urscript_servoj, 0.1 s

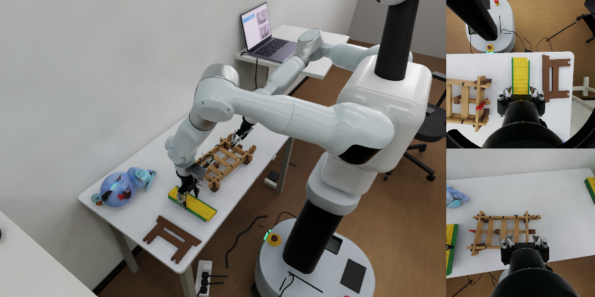R joints 21 64 -78 103 147 5 72, 477 -44 121, 34 -5 -94, -14 -99 0, 76. L joints -46 -63 134 -81 27 -33 9, 485 307 53, 0 0 -100, 4 100 0, 64. Camera -2 800 962, 41 -62 -67, -84 -55 0
servoj([0.3720, 1.1240, -1.3583, 1.7902, 2.5596, 0.0833, 1.2580]) # right
rq_move(23) # right
servoj([-0.8043, -1.1006, 2.3302, -1.4202, 0.4669, -0.5703, 0.1605]) # left
rq_move(58) # left

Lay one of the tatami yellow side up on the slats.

servoj([0.3866, 1.0392, -1.3794, 1.8119, 2.5210, 0.0472, 1.2123]) # right
rq_move(4) # right
servoj([-0.8617, -1.1137, 2.3256, -1.4565, 0.5404, -0.6112, 0.1298]) # left
rq_move(182) # left
